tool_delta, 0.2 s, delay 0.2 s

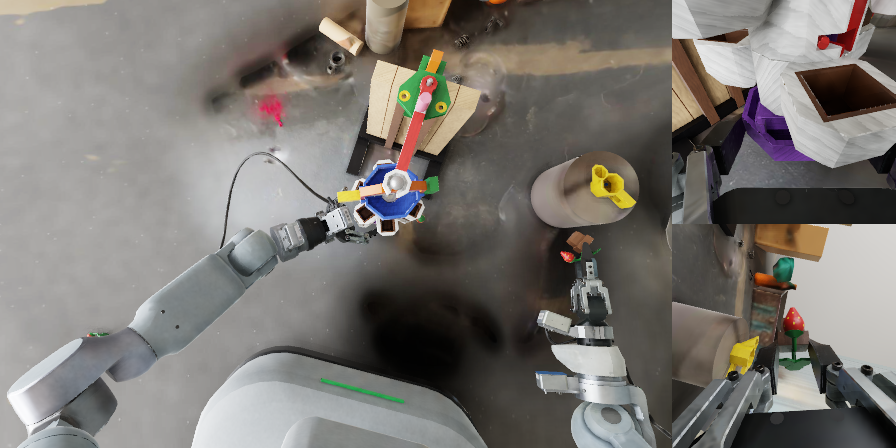R 398 705 1, 1 13 99, -26 -96 13, 28. L 53 860 97, 87 35 35, 37 1 -93, 84. Camera 967, -5 100 7, 100 5 0

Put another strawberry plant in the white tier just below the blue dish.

R535524507486517471472 L500500500500500500459
